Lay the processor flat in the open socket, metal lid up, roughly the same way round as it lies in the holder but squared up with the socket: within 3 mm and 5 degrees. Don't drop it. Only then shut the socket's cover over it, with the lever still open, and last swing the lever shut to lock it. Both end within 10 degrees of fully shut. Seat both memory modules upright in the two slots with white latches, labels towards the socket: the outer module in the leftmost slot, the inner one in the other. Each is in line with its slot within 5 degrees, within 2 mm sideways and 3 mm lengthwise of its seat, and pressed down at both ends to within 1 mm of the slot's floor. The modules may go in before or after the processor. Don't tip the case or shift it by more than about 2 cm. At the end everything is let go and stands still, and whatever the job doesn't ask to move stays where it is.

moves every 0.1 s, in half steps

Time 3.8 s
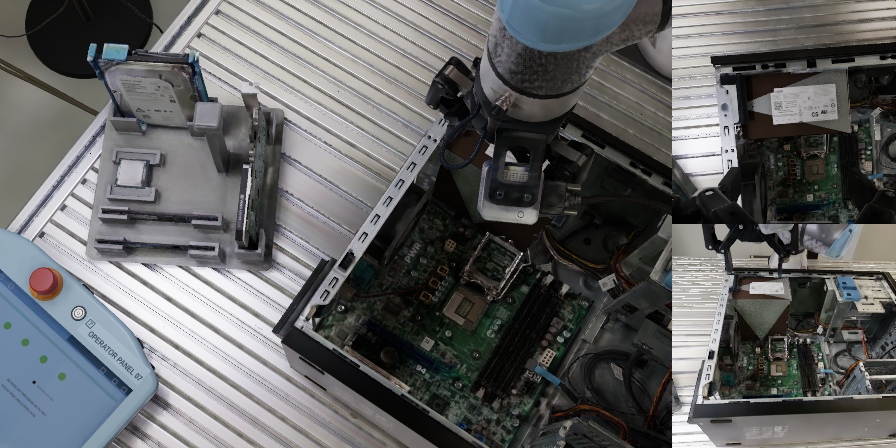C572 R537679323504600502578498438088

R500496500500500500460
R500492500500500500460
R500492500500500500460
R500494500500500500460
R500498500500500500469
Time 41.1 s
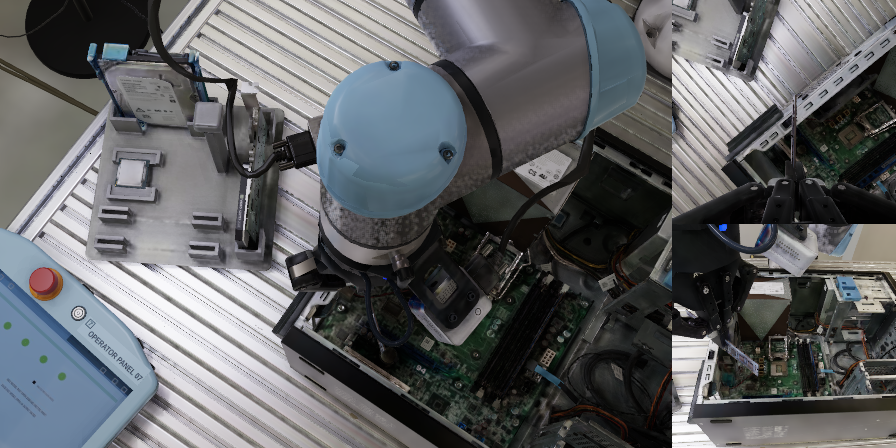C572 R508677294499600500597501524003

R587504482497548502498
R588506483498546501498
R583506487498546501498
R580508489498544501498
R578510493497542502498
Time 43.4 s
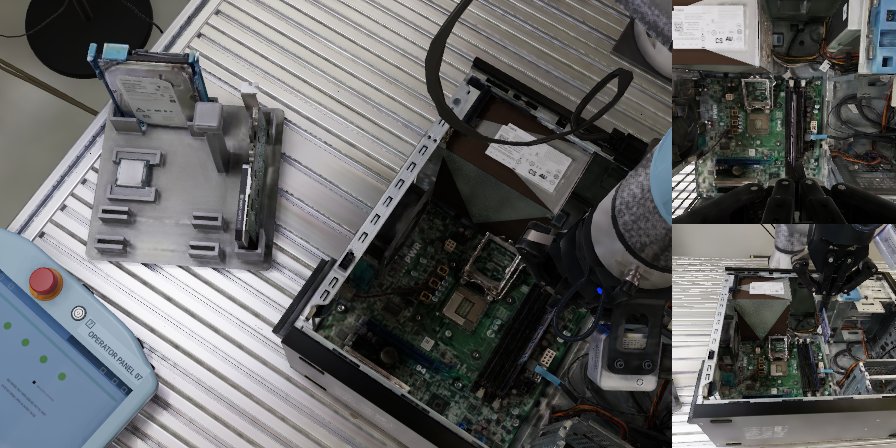C572 R550683290494600497584503445003

R487628490
R491672494
R502682503
R511660512
R514608512
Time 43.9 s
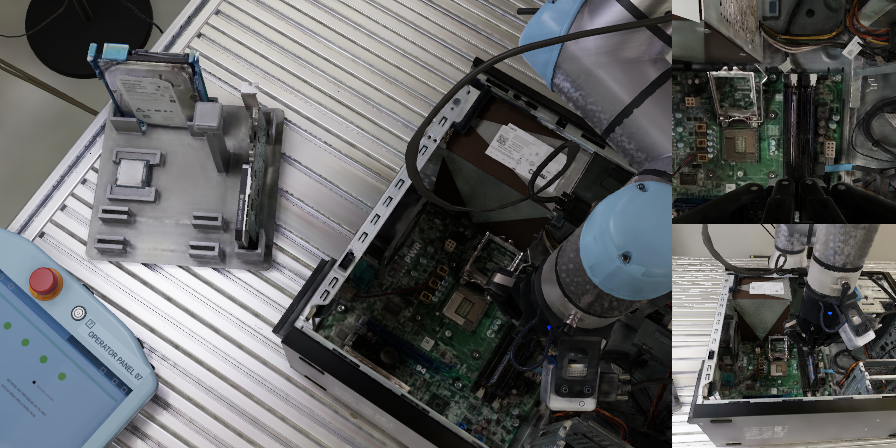C572 R550715290494600497584503445003

R508550507
R501514502
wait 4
R500504500
R500506500
R500510500
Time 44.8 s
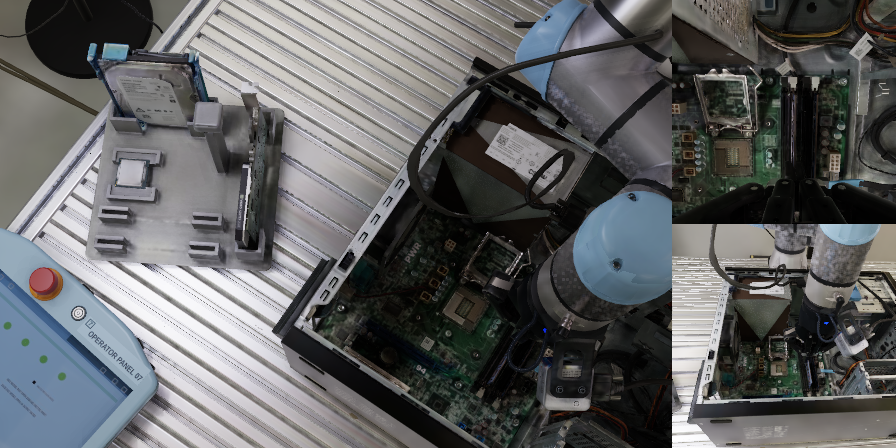C572 R550722291495600497584503445003

R501510502
R501510502
R501508502
R501508502
R501508502
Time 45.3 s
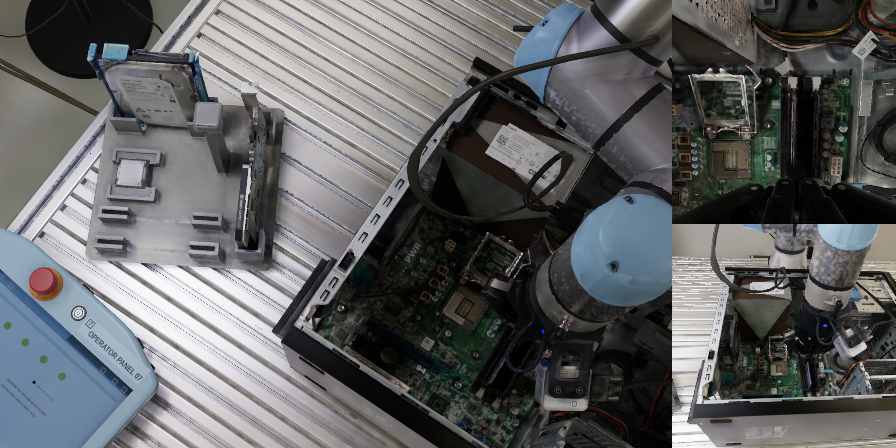C572 R550724291495600497584503445003

R500508500
R500506500
R501506502
R501506502
R501508502
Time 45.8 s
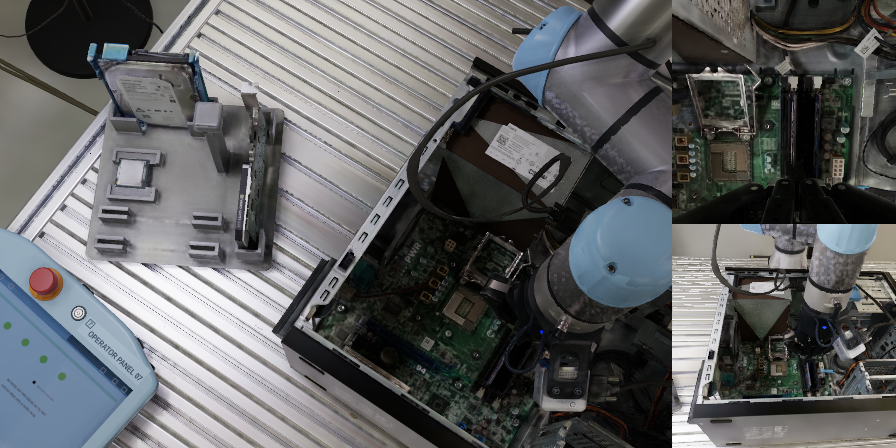C572 R550725291495600497584503445003

R503506500
R503506500
R501506502
R501506502
R501506502
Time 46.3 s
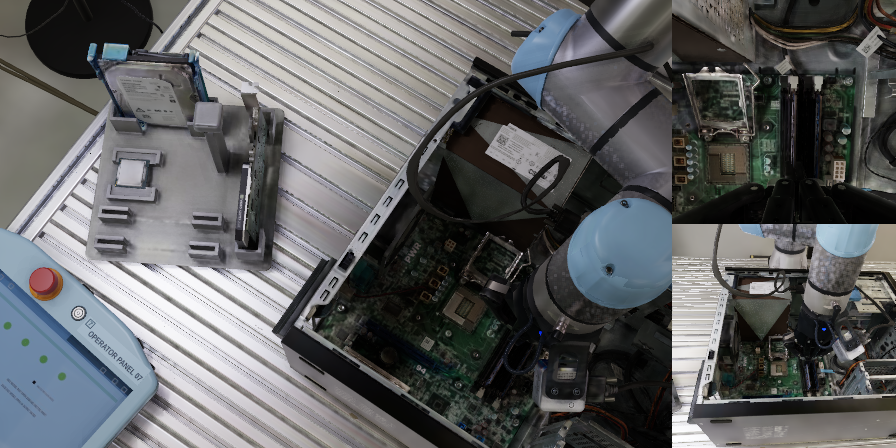C572 R550726291495600497584503445003

R501504502
hold
hold
hold
R501502502500502500514
hold
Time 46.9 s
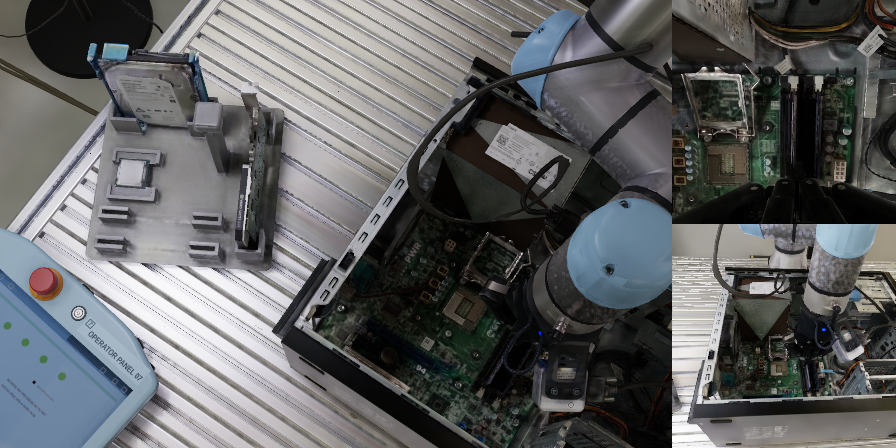C572 R550727291495600497584503445009

hold
R499500498500500500491
R500500497499500498489
R502500499499500498490
hold
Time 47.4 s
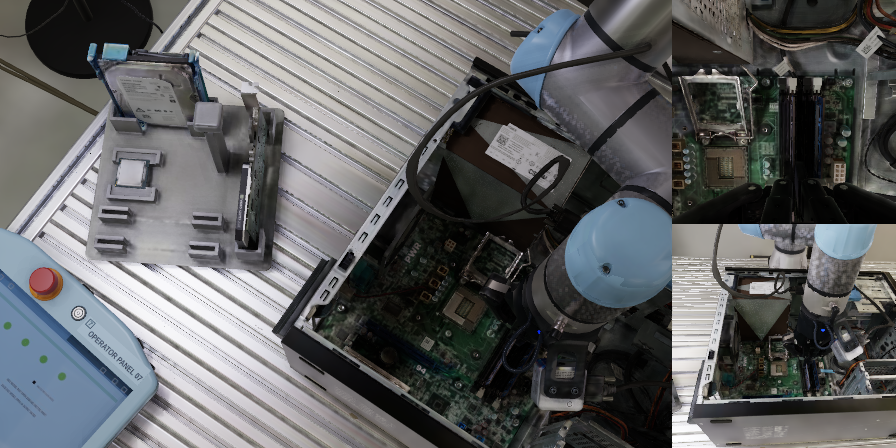C572 R551727291495600497583502445005

hold
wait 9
R499488498
R499466498
R499456498
R499470498
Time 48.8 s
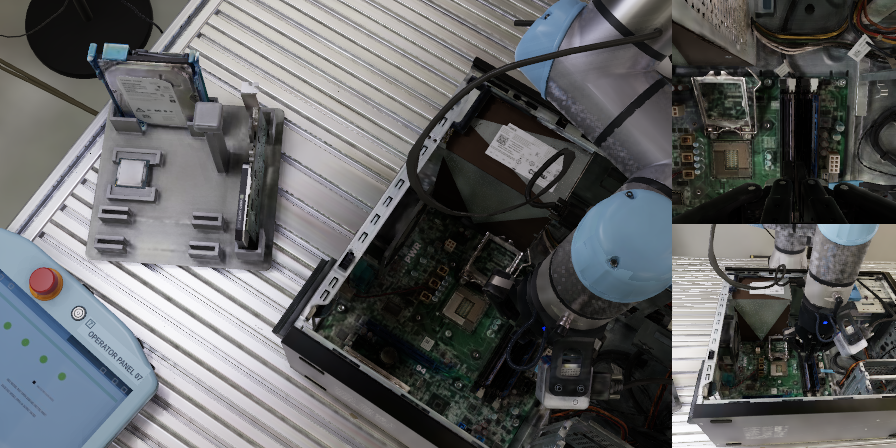C572 R551722291495600497583502445006

R499490498
hold
hold
hold
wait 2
R520506487495500494494
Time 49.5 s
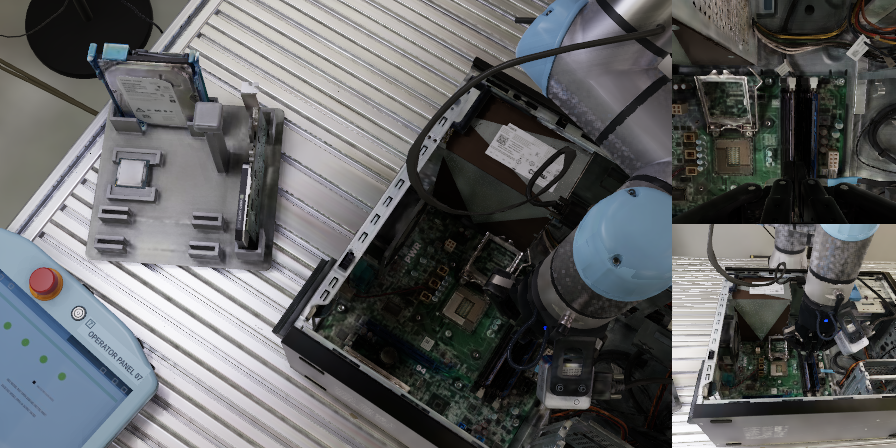C572 R551721291495600497583502445006

R558510464487498480514
R573512454482498473500
R551508471488498481505
R517504492495500494491
R502502503500500500486
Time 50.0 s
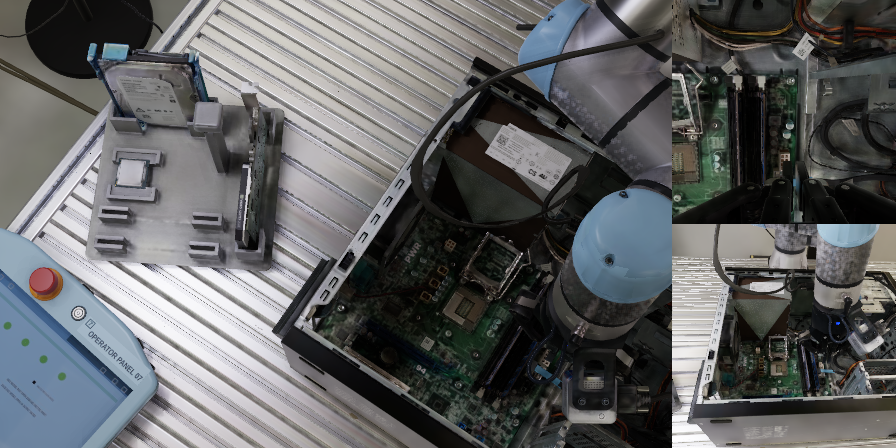C572 R560722285507599488583487446006

hold
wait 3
R497504502
R488512507
R483516511
R489514508
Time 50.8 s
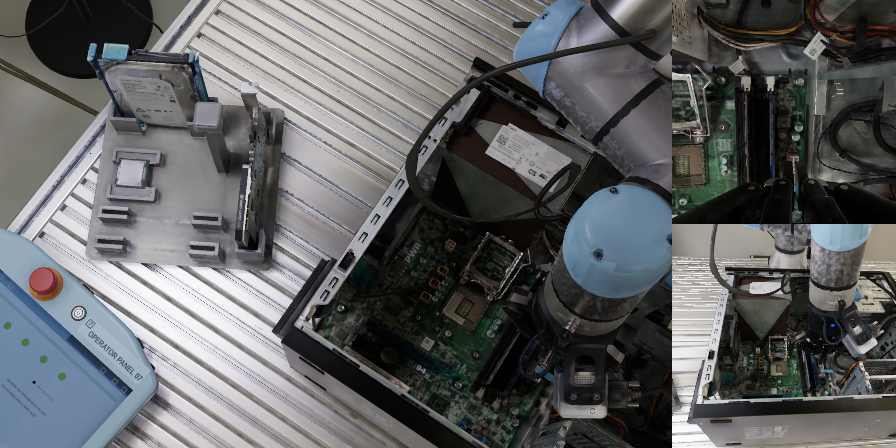C572 R558724286507599488583488446006

R497506502
hold
hold
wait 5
R496484498
R490440493
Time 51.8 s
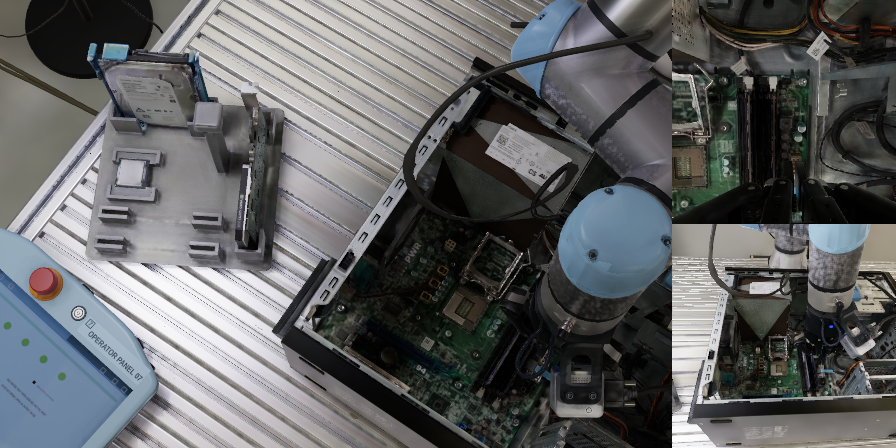C572 R558723286508599489583487446006

R486380488
R488330491
R500312500
R510328510
R512378513
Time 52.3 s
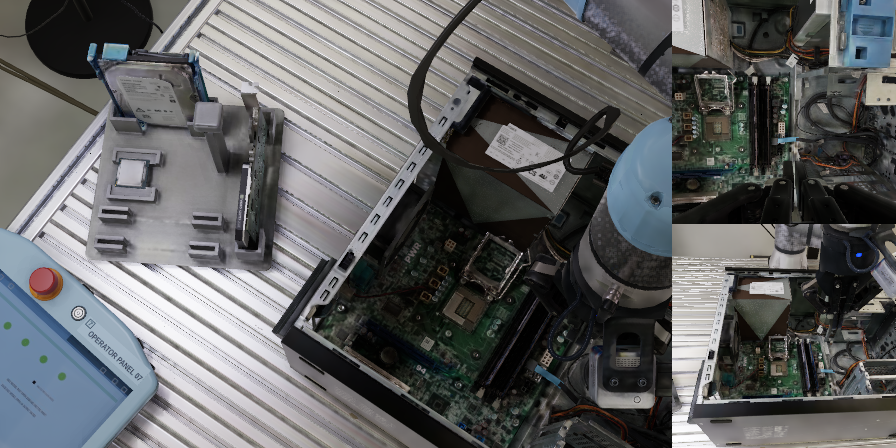C572 R558688285507599489583487446006

R506442508
R501484502
hold
hold
hold
R500490500500500500540
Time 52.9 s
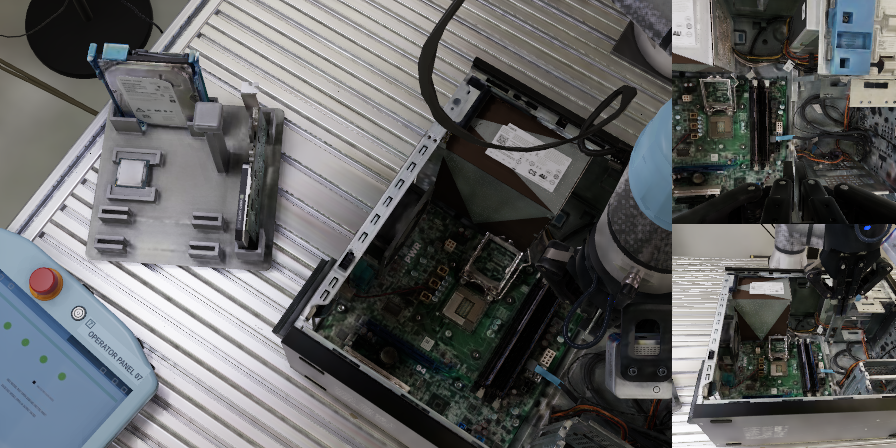C572 R558684286507599488583488446006

R500482500500500500540
R501484502500500500540
R500492500500500500532
R500498500500500500519
R500500500500500500506
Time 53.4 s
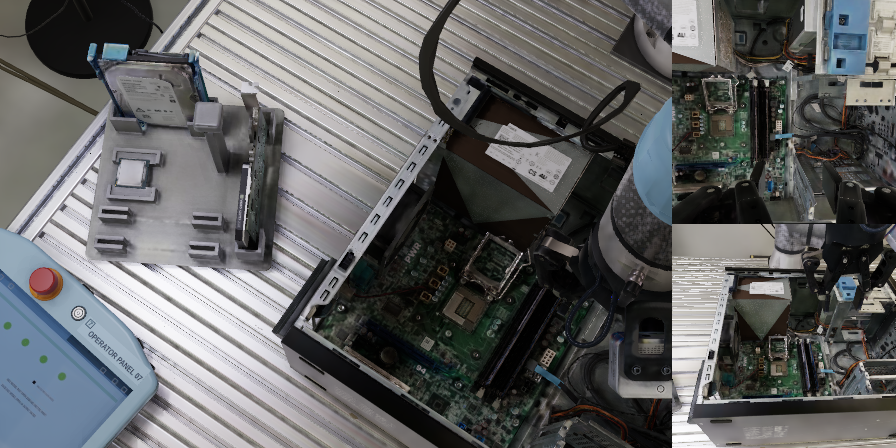C572 R558681286507599489583488446052

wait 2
R488498501
R458494502502496503500
R407486503504490505500
R358480508506484508500
R313478519508480507500
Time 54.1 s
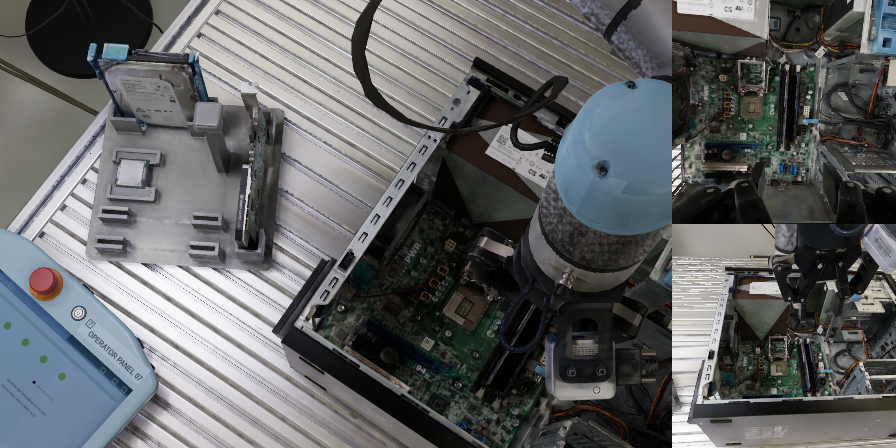C572 R544679286505599490586491450052

R283480535510476507500
R260484557512474506500
R248490581513472508500
R246500605514472505500
R252508626514472502500
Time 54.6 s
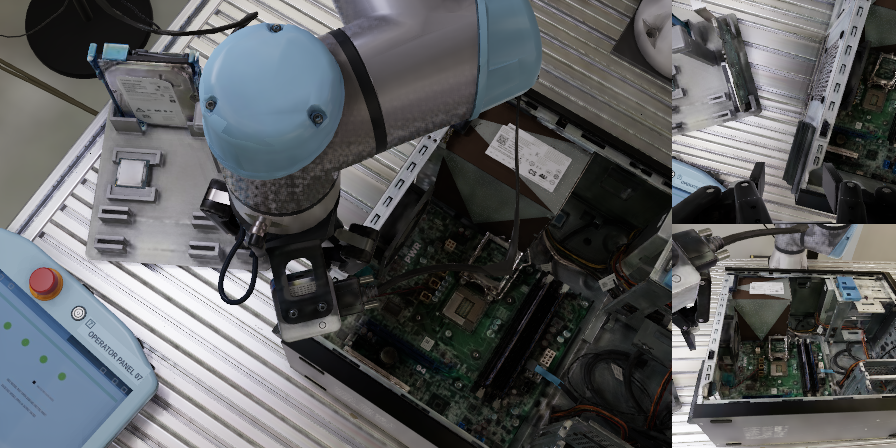C572 R486676302500600501595500470052

R269516643514472499500
R295520651514474499500
R326524648513476498500
R362524633509480496500
R400520606506486495500
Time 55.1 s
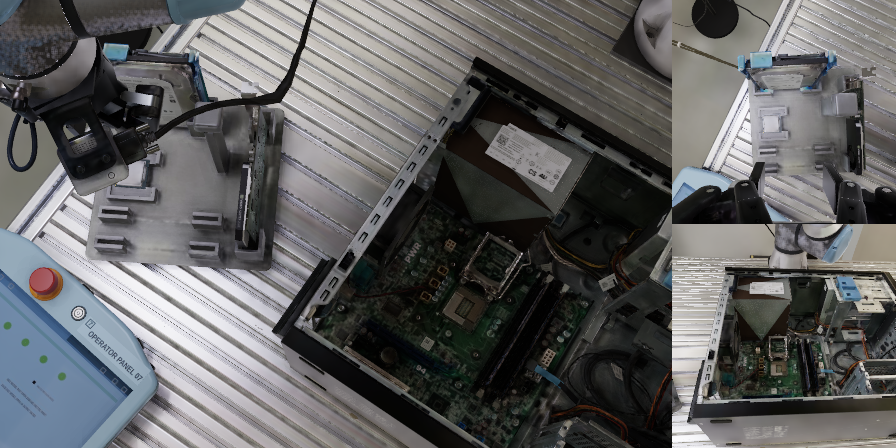C572 R445680333501599511599500489052

R439514569503492498500
R474508532
R494504509
hold
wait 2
R497522502
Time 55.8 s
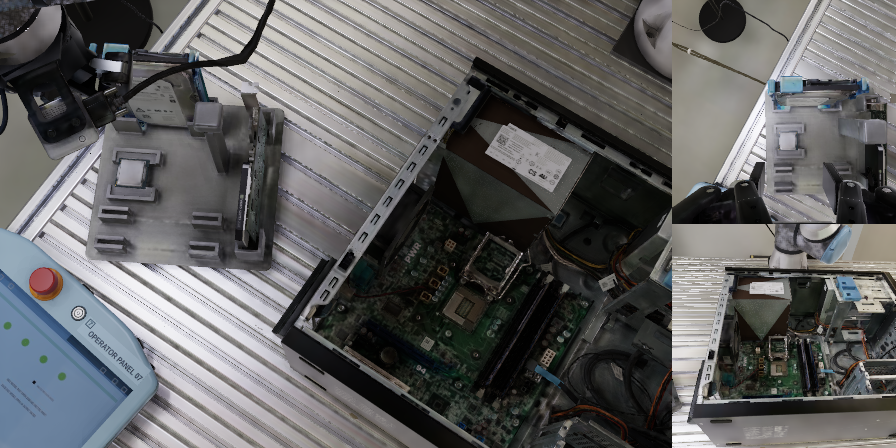C572 R439682340501599512600500491052

R490578500
R487648500
R496692501
R507684502
R511632502
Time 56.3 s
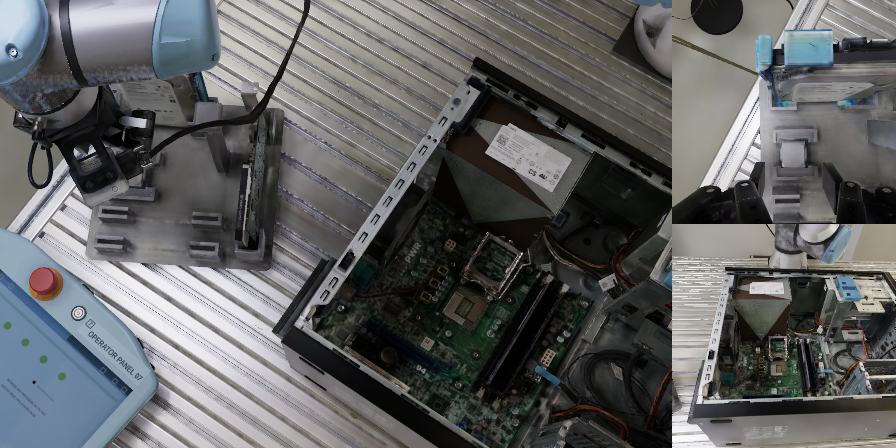C572 R439714340501599512600500491052

R507566502
R503518500
hold
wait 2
R500526500
R502574499
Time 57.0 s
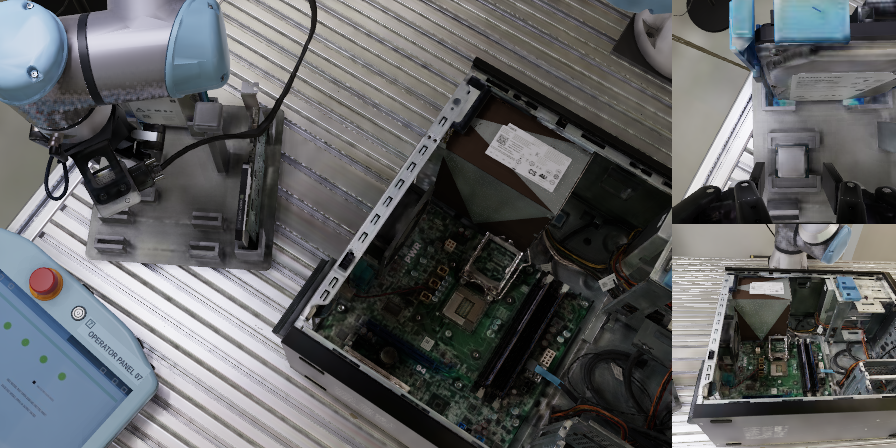C572 R439721340501599512600500491052

R502594499
R503564498
R500520497
hold
hold
hold
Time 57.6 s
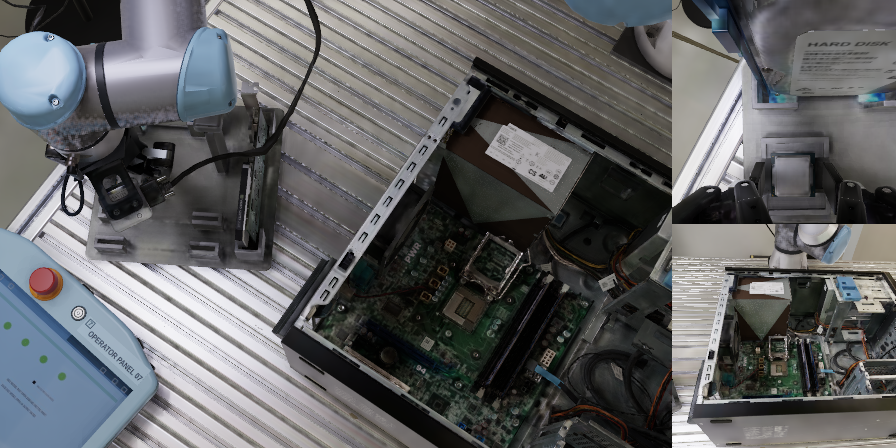C572 R439731340501599512600500491052

R499500498500500500460
R499500498500500500460
R500500500500500500460
R500500500500500500463
R500500500500500500463
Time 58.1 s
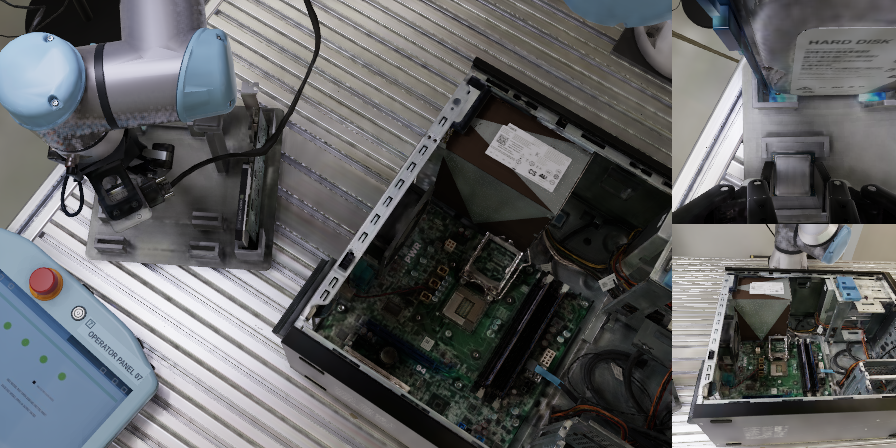C572 R439731340501599512600500491037

R500500500500500500463
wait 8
R496478498
R489424498
R482350496
R486288498
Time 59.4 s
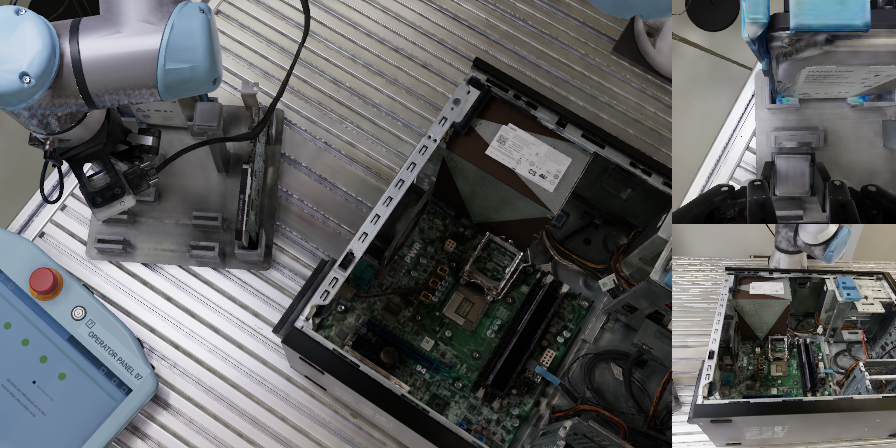C572 R438716339502599512600499491037

R498270501
R512292503
R515354503
R510428503
R501478502
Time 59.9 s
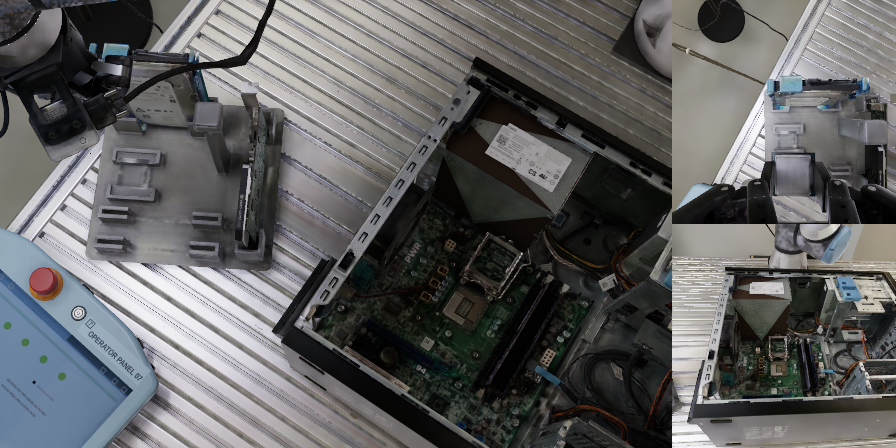C572 R440683340502599512600499491037

R498494501
R498494501
R498496501
R498496501
R498496501
hold
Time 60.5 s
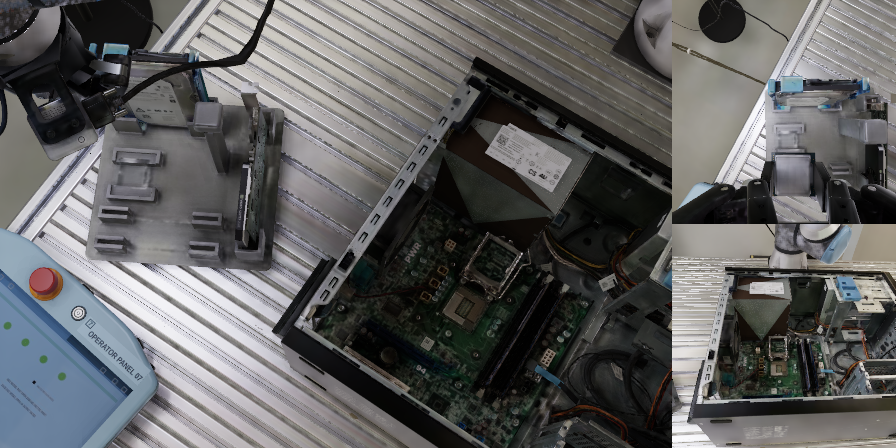C572 R439682340501599512600500491037

hold
R508496494
R533492470500504500490
R570486439500510500490
R608482408498518501490
R642480392498522501490
R671484385498526501490
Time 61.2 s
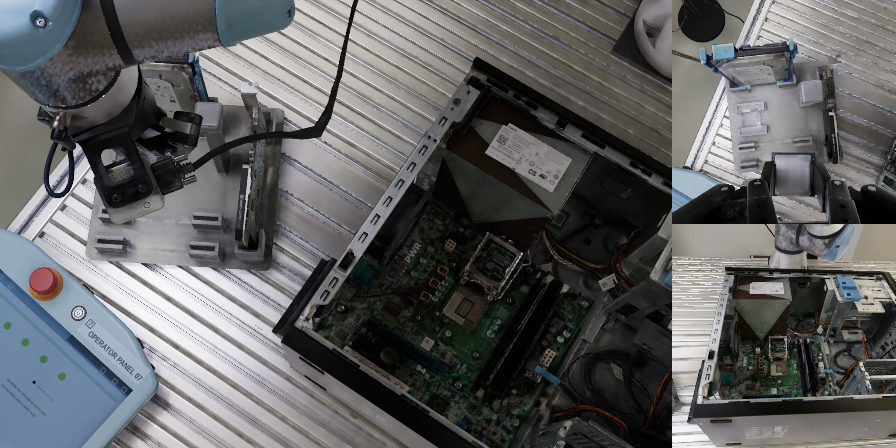C572 R460679323503599511598500480037

R695486387498528501490
R714492395498532501490
R721496410500532500490
R721506430500530500490
R710510448500528500490
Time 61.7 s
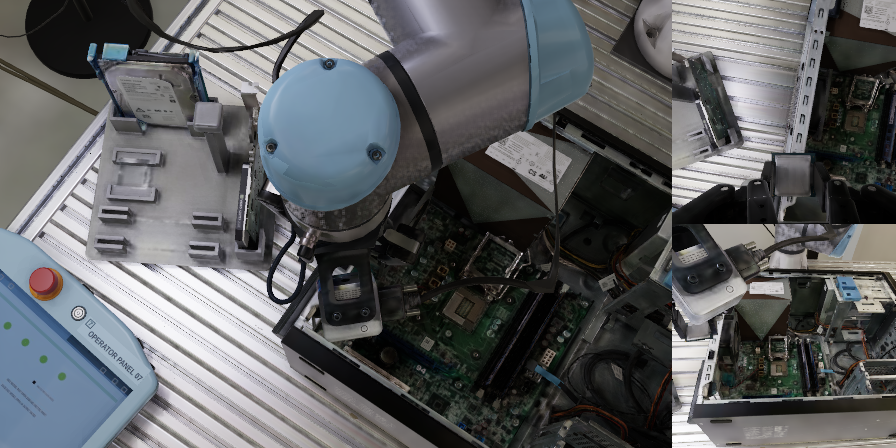C572 R507679303505599510591500458037

R690516466500526500490
R658514480502522499490
R621514491502516499490
R576508497500510500490
R534504499
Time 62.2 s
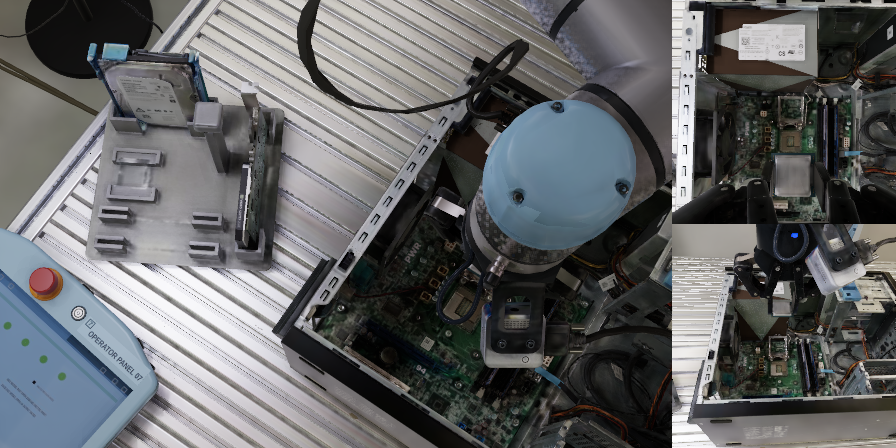C572 R536682300507599510584500445037

R509500498
hold
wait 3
R499514498
R494550495
R487598492
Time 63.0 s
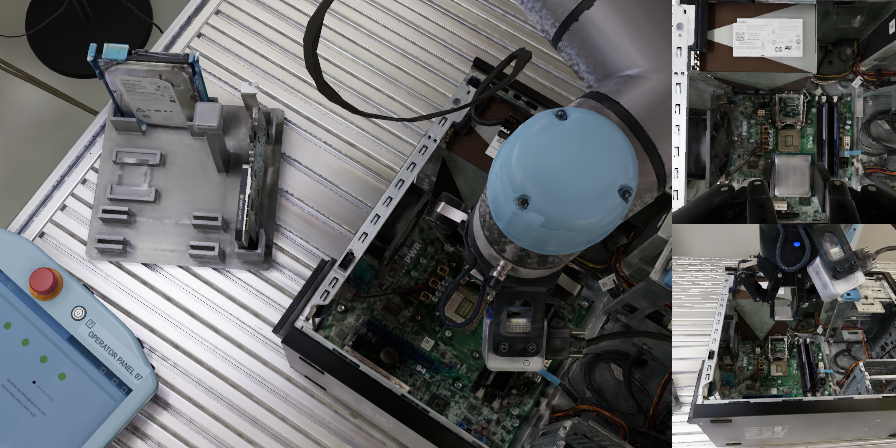C572 R536686299506599509584500445037

R487640492
R492662496
R501666502
R510652507
R516622511
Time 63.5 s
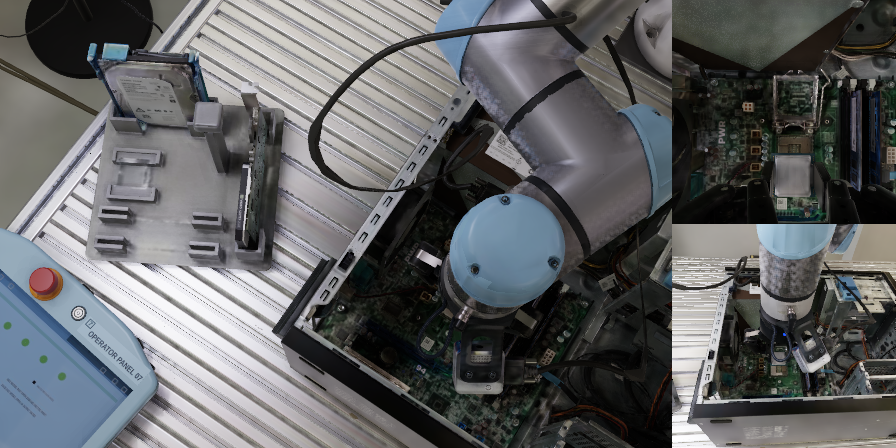C572 R536720299507599510584500445037

R514580509
R509536506
R504510502
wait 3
R500502500
R500504500
R500506500
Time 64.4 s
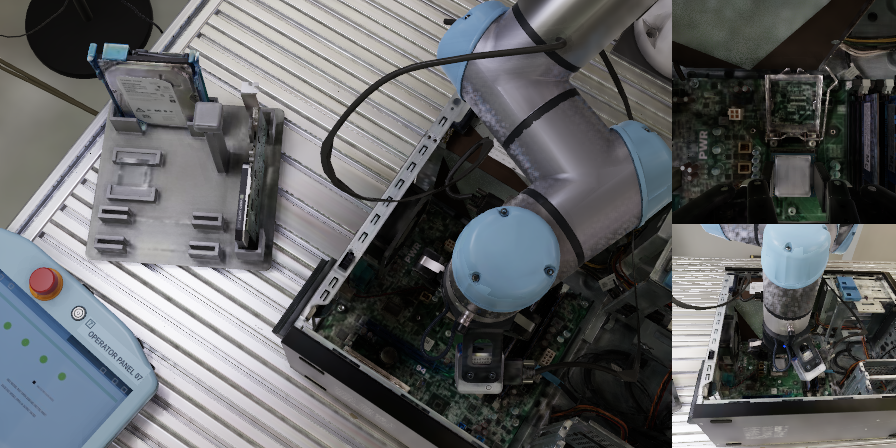C572 R537728300507599510584500445037

R500508500
R499508498
R499508498
R499506498
R498504501
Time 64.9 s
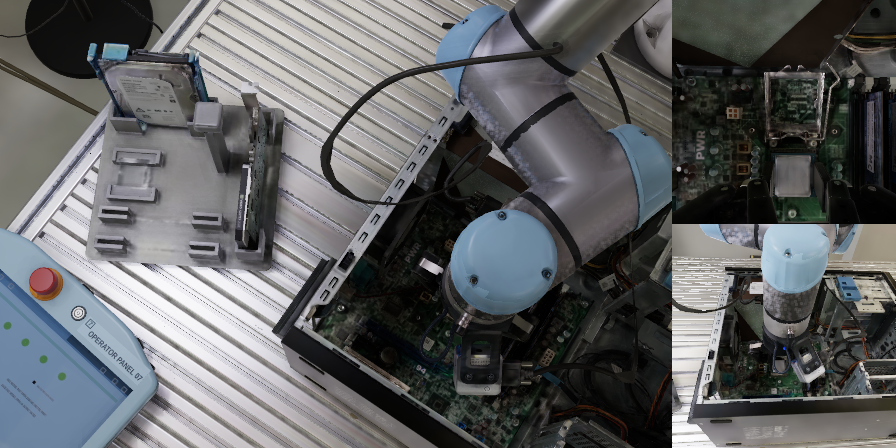C572 R537729299507599510584500445037

R500504500
R500504500
R500504500
R498504501
hold
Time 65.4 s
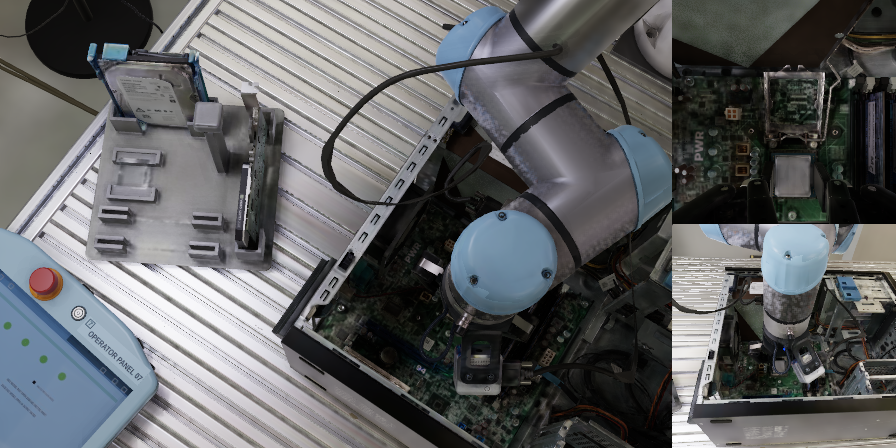C572 R537730300507599510584500445037

hold
hold
hold
R500502500500500500514
R500500500500500500506
R500500500500500500506
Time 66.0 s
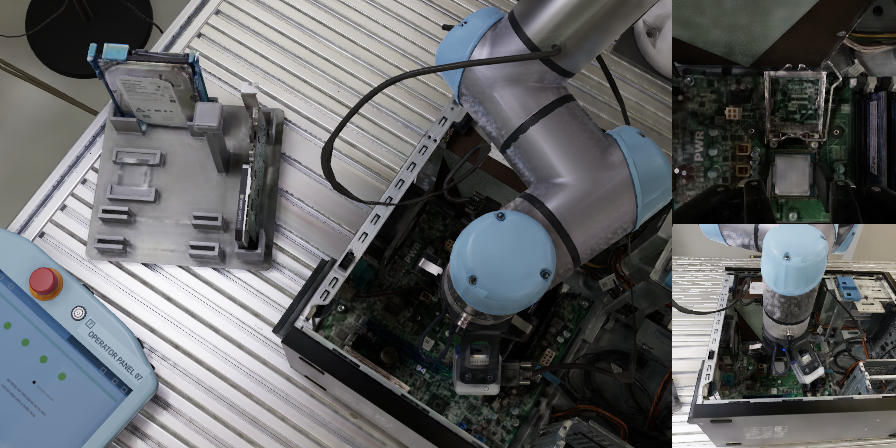C572 R537730300507599510584500445042

hold
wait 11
R500492500
R500486500
R499480498
R499480498
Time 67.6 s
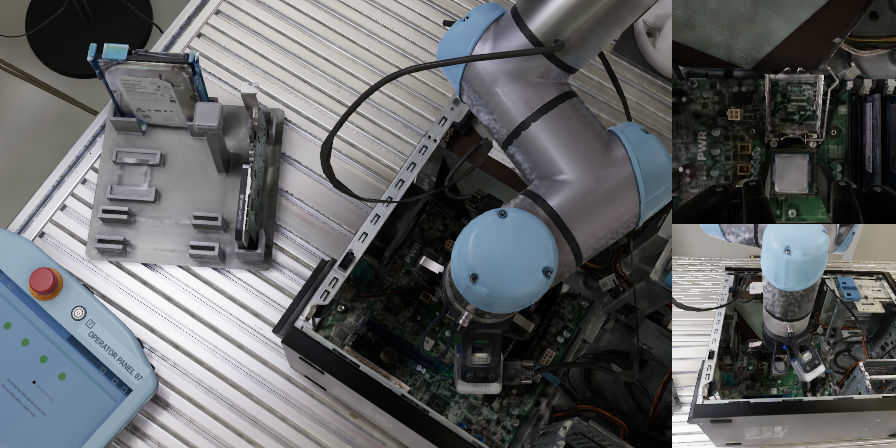C572 R537728300507599510584500445043

R499480498500500500511
R500482500500500500511
R500490500500500500511
R500496500
hold
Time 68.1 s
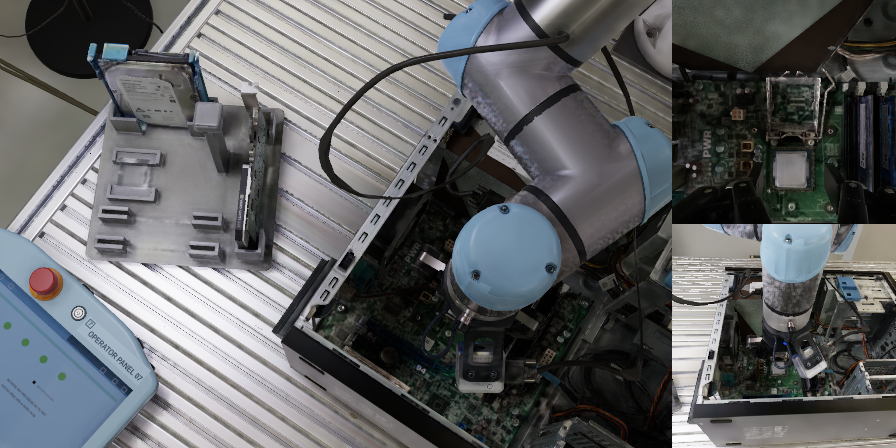C572 R537725300507599510584499445054

hold
R508502514508500497500
R532506549520500487500
R552506578533500480500
R553504576530500480500
R527500542517500489500
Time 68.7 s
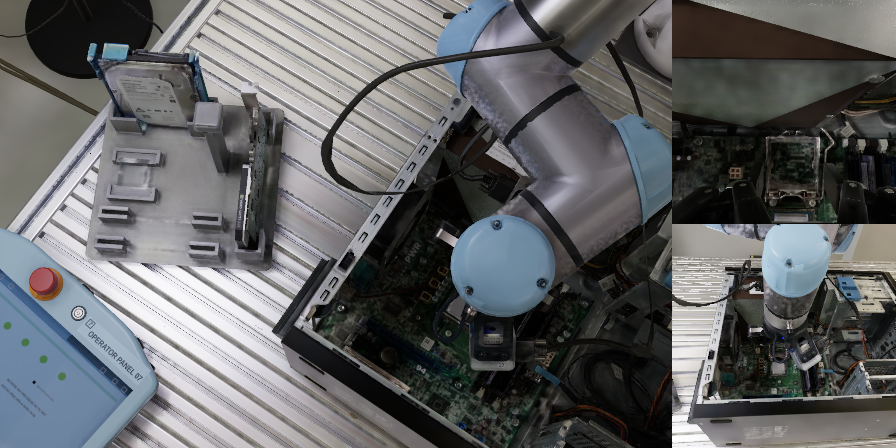C572 R545726311517595526584500445054

R507498512505500496500
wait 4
R500502500
R501504502
R501506502
R501508502
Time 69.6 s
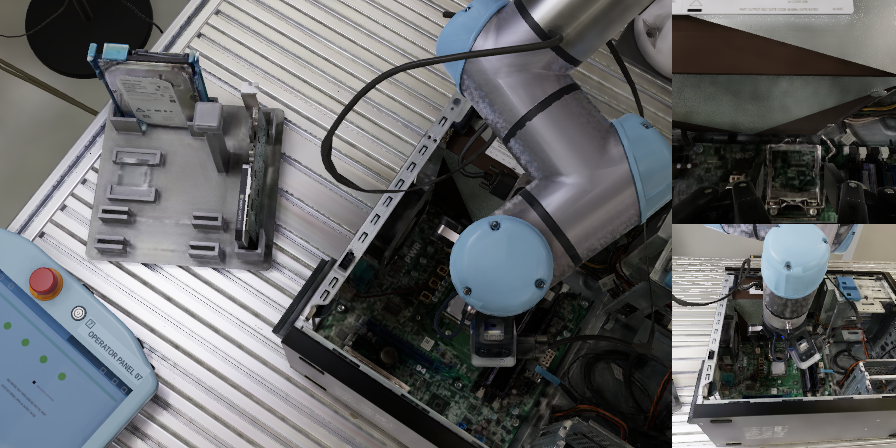C572 R545726312518595527584500445054

R503508500
R504508502
R504508502
R502508503
R502506503
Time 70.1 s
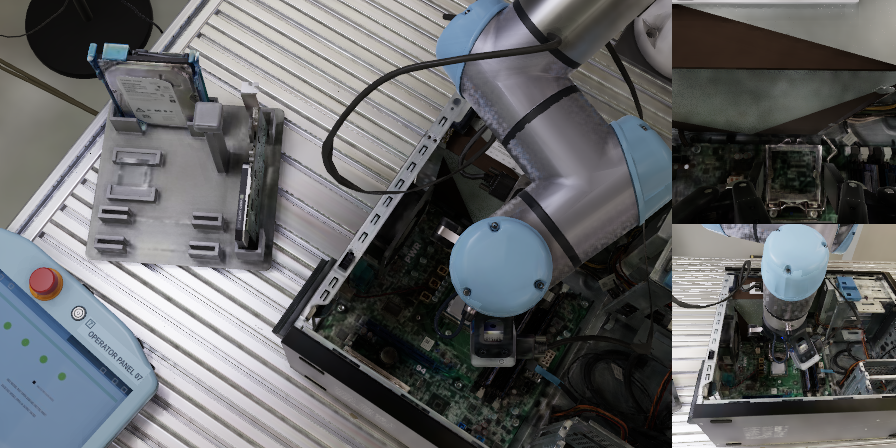C572 R545727312518595527584500445054

R502504503
hold
hold
hold
R503502500500500500460
R500502500500500500460
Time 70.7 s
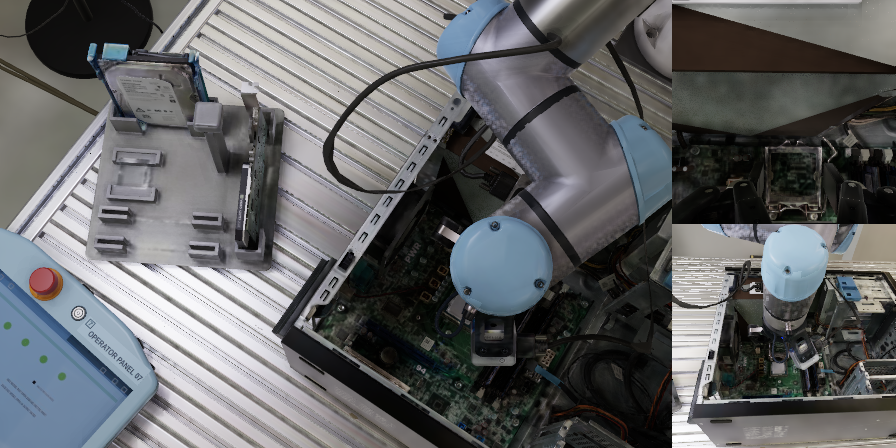C572 R545728312518595527584500445049

R500500500500500500460
R500500500500500500460
R500500500500500500460
R500500500500500500460
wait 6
R499496498503500498490
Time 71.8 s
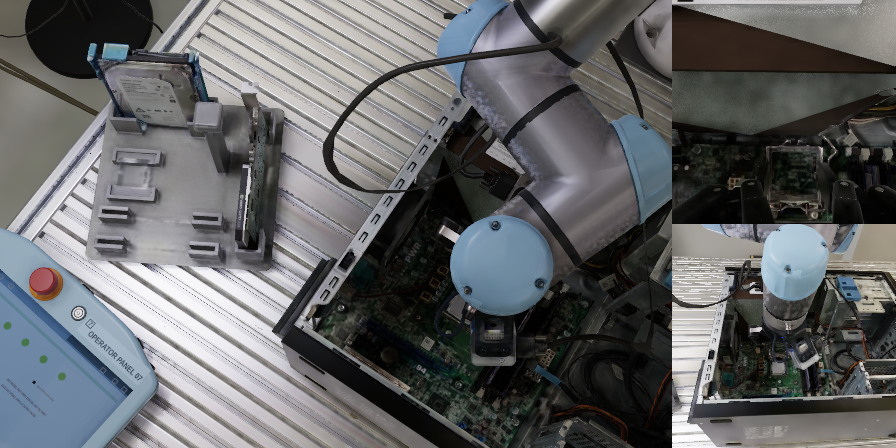C572 R545727312518595527584500445045

R499494498506500495490
R498492497508500494490
R498492497508500497490
R498490497508500497490
R496490495508500497490
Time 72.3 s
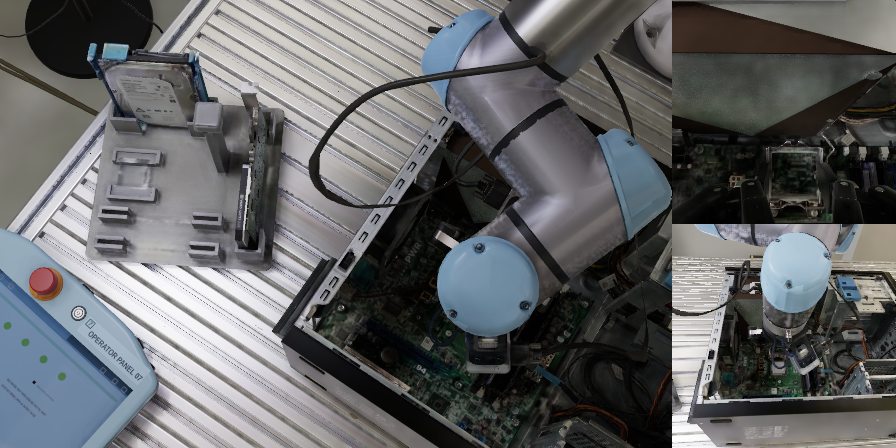C572 R545726312521592532584500445045

R496490495506500495490
R496492495506500495490
R498494497
R498498497
hold
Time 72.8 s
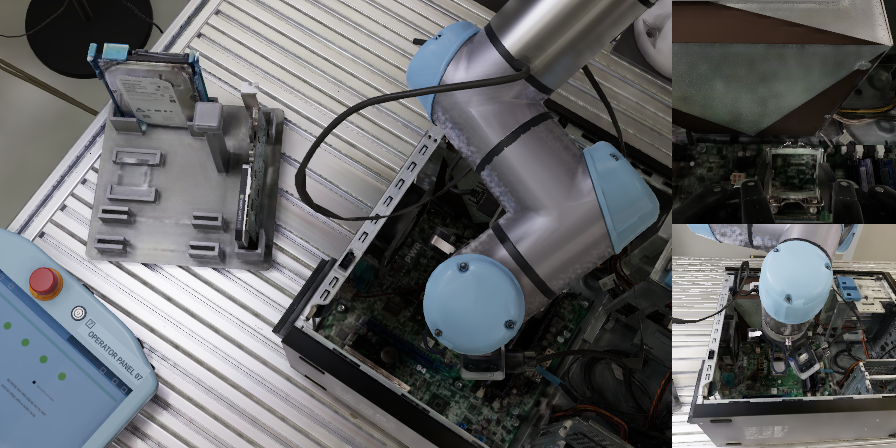C572 R545725311524591535583499445045

hold
R499498498501500502514
R499498498501500502510
R499498498500500500510
R500500500500500500505
